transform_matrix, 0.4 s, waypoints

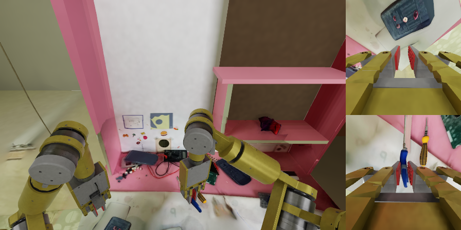R 410 -67 71, 1 1 -100, 46 -89 0, 14. L 353 249 95, 9 11 -99, -72 70 1, 17. Base. Camera 55 -1 653, 85 1 -53, 1 -100 0
right matrix: 0.889 0.457 0.005 0.410 0.457 -0.889 0.007 -0.067 0.008 -0.004 -1.000 0.071; gripper: 0.014
left matrix: -0.690 -0.718 0.094 0.353 -0.710 0.696 0.108 0.249 -0.143 0.008 -0.990 0.095; gripper: 0.017
base: 0.000 0.000 0.000

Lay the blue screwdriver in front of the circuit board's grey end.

right matrix: 0.877 0.480 0.009 0.417 0.480 -0.877 0.012 -0.049 0.014 -0.006 -1.000 0.058; gripper: 0.007
left matrix: -0.688 -0.720 0.095 0.353 -0.711 0.694 0.110 0.249 -0.145 0.008 -0.989 0.095; gripper: 0.018
